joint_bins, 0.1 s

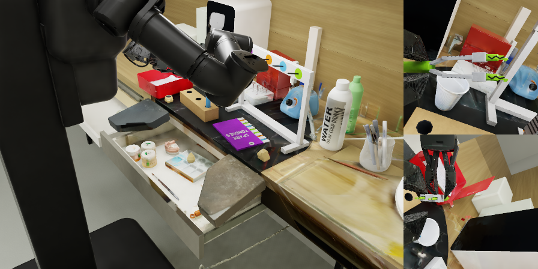R joints -43 -47 57 -122 -74 35 -7, 430 57 224, 38 80 -46, 82 -52 -22, 28. L joints -37 72 -79 -130 12 35 28, 466 194 131, 87 -29 -40, -49 -33 -81, 18. Camera -380 -1075 737, 49 70 -52, 81 -58 -1

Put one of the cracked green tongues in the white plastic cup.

127 129 128 131 128 129 131 77 128 126 128 130 128 128 129 0
